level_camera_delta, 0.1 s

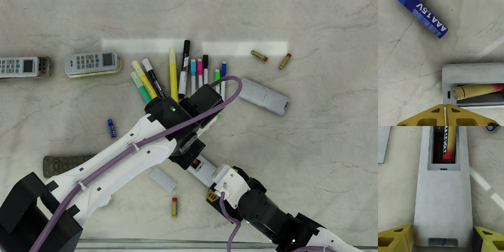R 58 833 35, -57 67 48, 64 -1 77, 44. L -35 802 110, -1 100 -2, 76 -1 -65, 0. Camera 847, -1 98 20, 100 1 0

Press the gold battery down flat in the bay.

R500500500500500500490 L500510501500499500500
